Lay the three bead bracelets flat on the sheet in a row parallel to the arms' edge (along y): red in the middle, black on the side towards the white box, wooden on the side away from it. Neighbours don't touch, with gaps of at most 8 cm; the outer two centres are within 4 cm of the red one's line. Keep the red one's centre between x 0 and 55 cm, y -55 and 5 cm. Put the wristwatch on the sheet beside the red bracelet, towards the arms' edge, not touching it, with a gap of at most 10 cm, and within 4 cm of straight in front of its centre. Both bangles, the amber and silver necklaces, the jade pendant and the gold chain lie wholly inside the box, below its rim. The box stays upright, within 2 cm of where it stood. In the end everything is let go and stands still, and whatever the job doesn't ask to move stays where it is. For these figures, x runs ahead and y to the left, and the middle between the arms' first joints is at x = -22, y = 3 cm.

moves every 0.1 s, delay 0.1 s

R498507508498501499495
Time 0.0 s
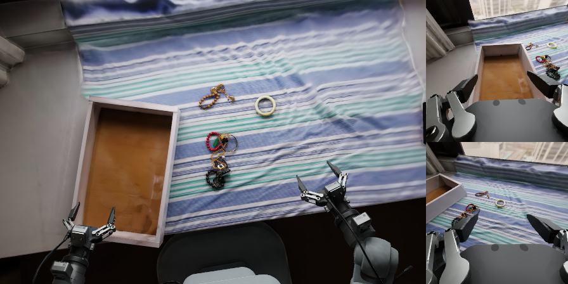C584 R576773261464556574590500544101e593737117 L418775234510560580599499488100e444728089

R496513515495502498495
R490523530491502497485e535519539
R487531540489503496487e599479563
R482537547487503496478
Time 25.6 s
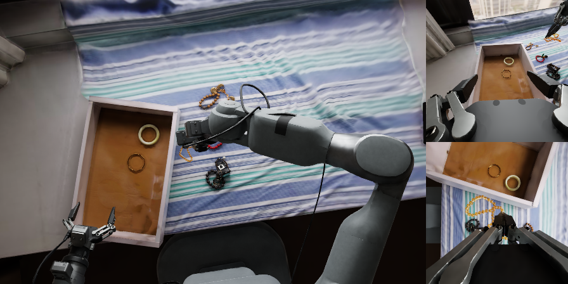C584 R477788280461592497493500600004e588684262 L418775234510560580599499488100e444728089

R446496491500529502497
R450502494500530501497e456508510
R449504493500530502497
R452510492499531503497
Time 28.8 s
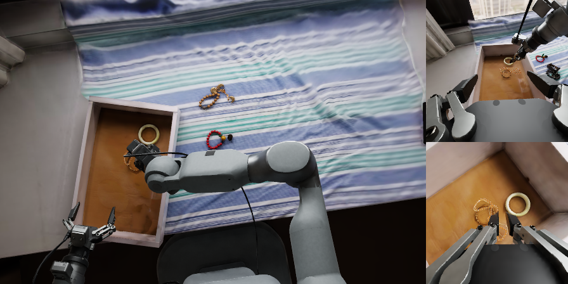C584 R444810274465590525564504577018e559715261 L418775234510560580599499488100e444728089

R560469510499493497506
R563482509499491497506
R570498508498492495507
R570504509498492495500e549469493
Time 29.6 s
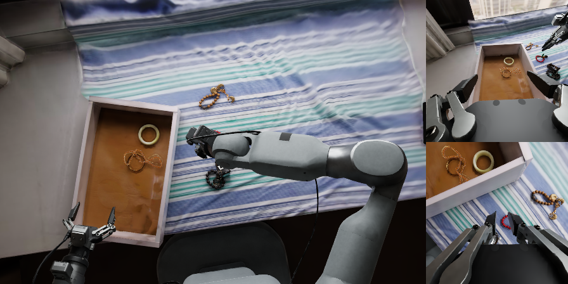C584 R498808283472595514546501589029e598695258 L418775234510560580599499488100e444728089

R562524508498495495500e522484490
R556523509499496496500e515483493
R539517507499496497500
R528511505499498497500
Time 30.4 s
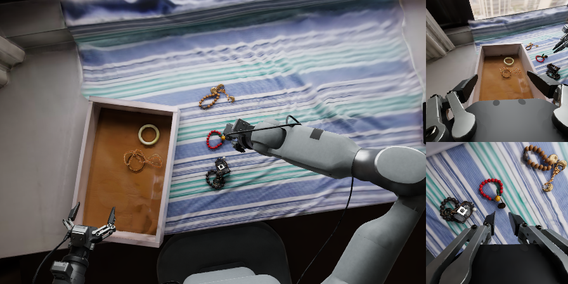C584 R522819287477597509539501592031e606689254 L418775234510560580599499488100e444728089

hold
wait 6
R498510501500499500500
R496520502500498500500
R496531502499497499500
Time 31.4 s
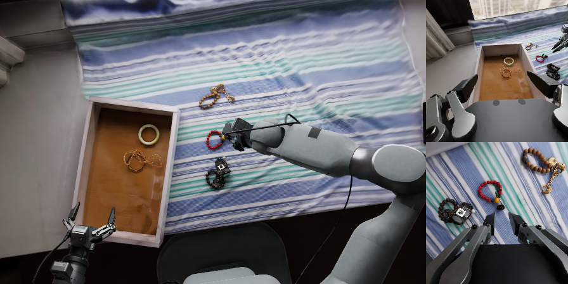C584 R521821288476597509537500593031e603690256 L418775234510560580599499488100e444728089

R496535502e472509514
R498528502e475504512
R503520502
R503510503501500499469
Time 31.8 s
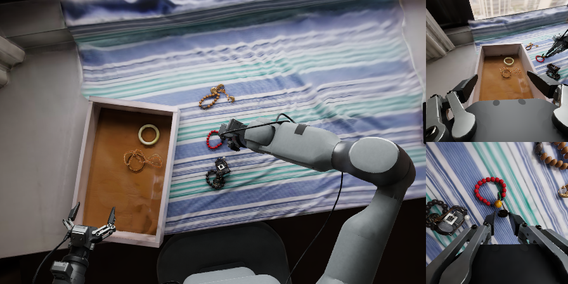C584 R519832289477597508536501593031e596693259 L418775234510560580599499488100e444728089

R501505499500500500469
R502503498500500500476
R502503498500500499476
R502503498499500499476
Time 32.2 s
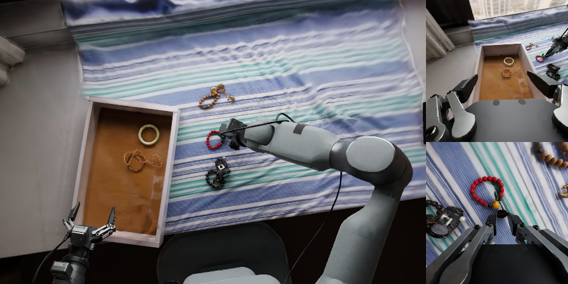C584 R519832289476597508536501593025e595693259 L418775234510560580599499488100e444728089

R503492498
R503482498
R500467500
R499459501e505464498
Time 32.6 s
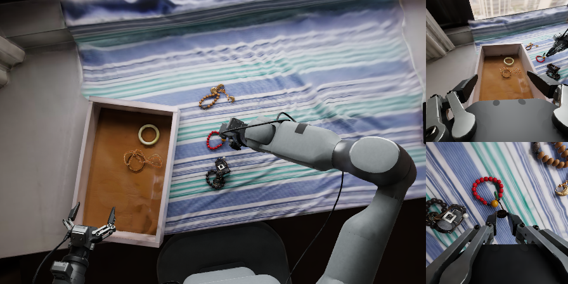C584 R520826288478597507536501593025e596688259 L418775234510560580599499488100e444728089

R497464502e500465500
R500474501
R500488498
R501495499e499493500
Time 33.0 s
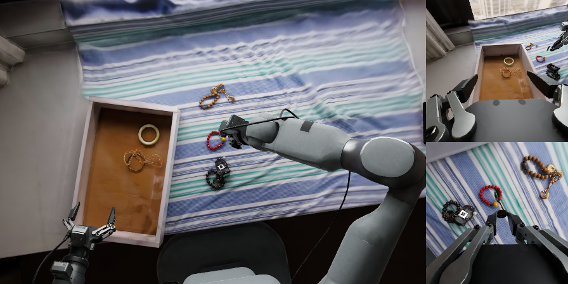C584 R519815289477597508536501593025e597679259 L418775234510560580599499488100e444728089

hold
hold
hold
hold
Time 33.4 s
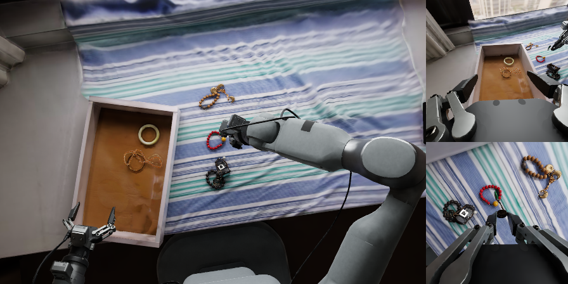C584 R519815288477597507536501593025e597678259 L418775234510560580599499488100e444728089

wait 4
R490496501502500501490
R480490503503500503490
R460481505506500505490
R448476508508500506490e479492508
R435474505508499508490e472494510
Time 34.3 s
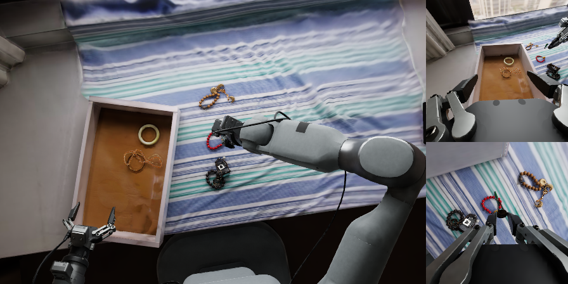C584 R506809290472595515537497593025e593678260 L418775234510560580599499488100e444728089

R435476508509500508490
R432480508510501508490
R430484506509500508490
R429489506509500508490
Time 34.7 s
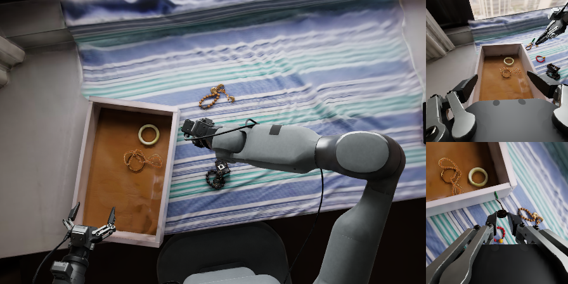C584 R479801293462588527538488592025e580680264 L418775234510560580599499488100e444728089

R430492510510501508490
R429498507509501508490e464540504
R430501508508501508490e465547500
R433513508508501509490
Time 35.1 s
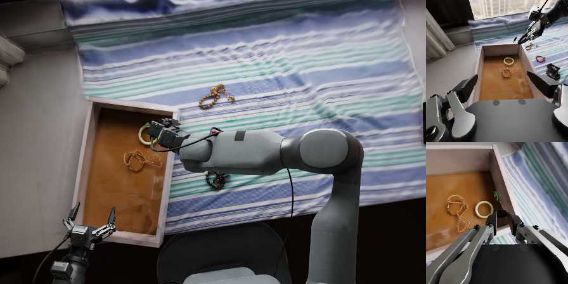C584 R451799297453579539540480589025e564692266 L418775234510560580599499488100e444728089

R434521510510501509490
R455544507506502504490e465562484
R474561505e475567478
R492563505498503500490
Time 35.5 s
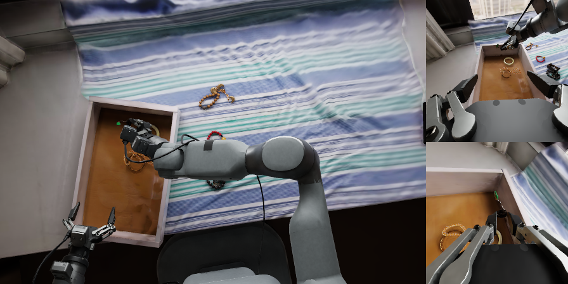C584 R430813299447571546541474587025e550711261 L418775234510560580599499488100e444728089

R496551504
R501535506e495532484
R502525503e501529485
R501512502499501500514
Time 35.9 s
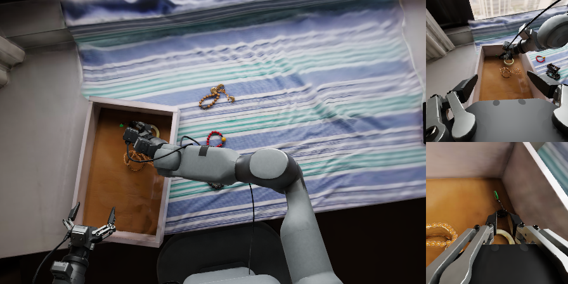C584 R428828299447571546542475587025e546725255 L418775234510560580599499488100e444728089

R502507501499501500511
R501502501500501500509
hold
hold
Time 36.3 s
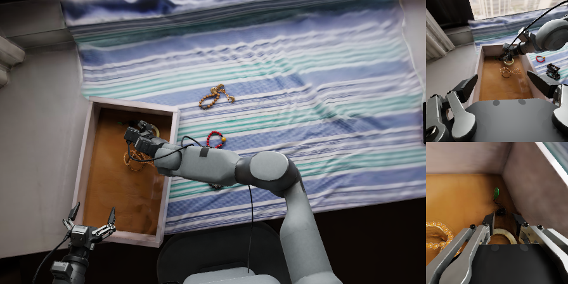C584 R429830300447571546543475587035e546728254 L418775234510560580599499488100e444728089

hold
hold
R501489500
R503478500
R507456500
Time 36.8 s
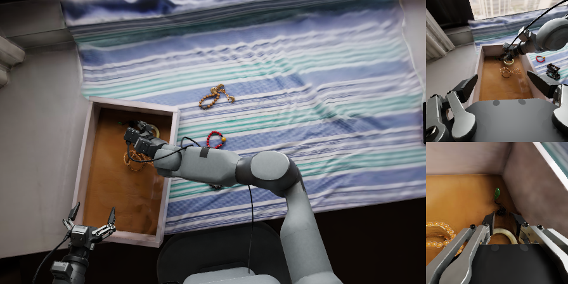C584 R429826299448572546543475587035e549727255 L418775234510560580599499488100e444728089

R511442499e534485512
R520440493500494499500e545477513
R530446486498489498500
R544462486498479493500
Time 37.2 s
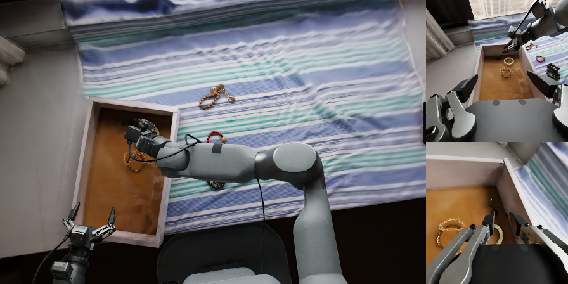C584 R438806297447574542536475590035e563716260 L418775234510560580599499488100e444728089

R550474484498472490500
R562489485499470488500
R567497484499470488500
R569505483498470488500
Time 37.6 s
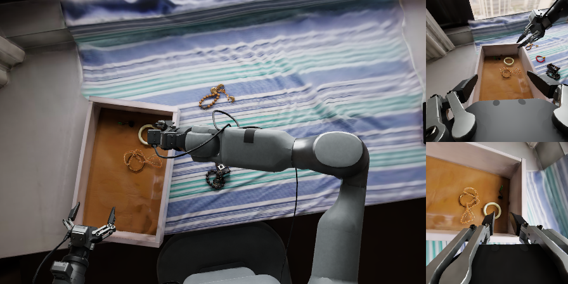C584 R460799289445582515491477597035e579695264 L418775234510560580599499488100e444728089

R568508484498470488500
R568513486499471487496
R567517488499471487500
R566523487498471488495e506497498
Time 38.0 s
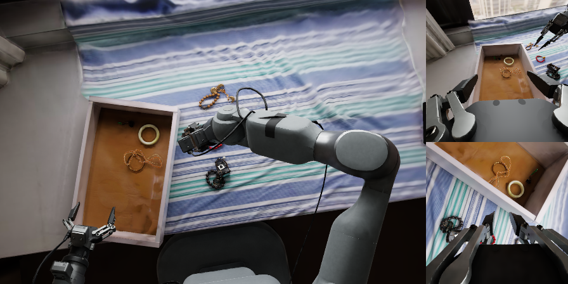C584 R485804280459590490446485583032e585683263 L418775234510560580599499488100e444728089

R566527488498471488500e505506499
R558529486497475489500
R551529487498477490500
R536522491499484493500
